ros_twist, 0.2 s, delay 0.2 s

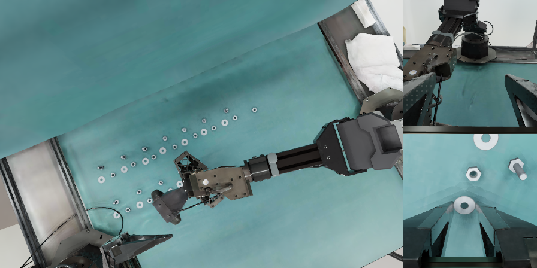R 100 97 25, 1 1 -100, 97 25 1, 19. L 8 183 307, 3 -100 3, -100 -3 1, 62. Camera 136 75 760, 10 -5 -99, -42 -91 0

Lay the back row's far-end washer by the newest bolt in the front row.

right_twist: {linear: {x: -0.001, y: -0.002, z: -0.002}, angular: {x: 0.00, y: 0.00, z: 0.00}}
right_gripper: {position: 0.000}
left_twist: {linear: {x: 0.000, y: 0.000, z: 0.000}, angular: {x: 0.00, y: 0.00, z: 0.00}}
left_gripper: {position: 0.062}
